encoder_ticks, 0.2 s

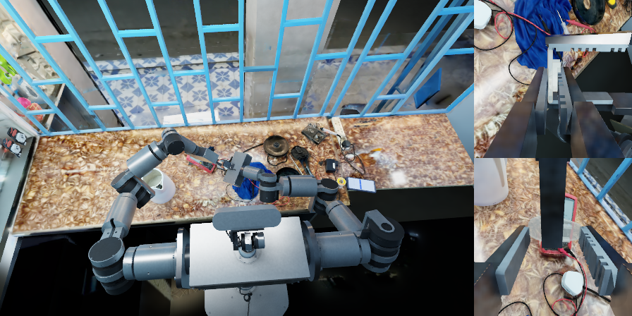R joints 152 -102 6 81 21 -53 -150, 441 83 244, 51 67 -54, 86 -45 26, 33. L joints -148 -86 151 -77 -74 75 -28, 444 96 247, -7 -59 -80, -50 -67 54, 6. Camera -110 17 1332, 47 -1 -88, -6 -100 -2
3777,892,2122,2969,2292,1446,346,33,359,1070,3764,1168,1203,2905,1732,6

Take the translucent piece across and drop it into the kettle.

3777,892,2122,2969,2292,1446,346,46,359,1070,3764,1168,1203,2905,1732,0
